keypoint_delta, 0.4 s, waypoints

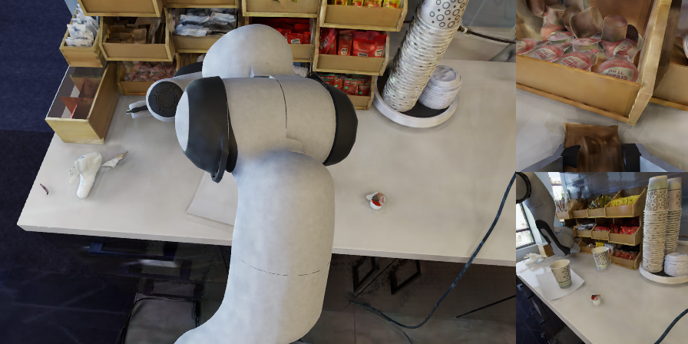R -231 785 655, -19 77 61, 96 0 29, 29. Camera 804, 0 87 49, 100 0 0

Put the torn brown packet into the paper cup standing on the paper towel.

R505473481510500504494500499
